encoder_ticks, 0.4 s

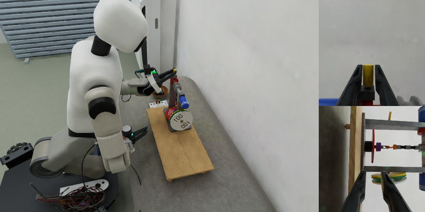R joints -17 -32 87 6 -86 -34 56, 152 -45 91, 87 48 1, -1 -1 100, 16. L joints -20 5 -31 -11 0 31 -16, 310 67 309, 87 -6 50, -6 -100 0, 12. Camera 41 -712 827, 19 73 -66, 97 -25 0
1854,1686,3034,2117,1071,1663,2684,16,1819,2107,1699,1918,2044,2403,1865,12

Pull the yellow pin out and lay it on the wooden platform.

1854,1686,3034,2117,1071,1663,2684,16,1801,2106,1704,1849,2084,2398,1958,0
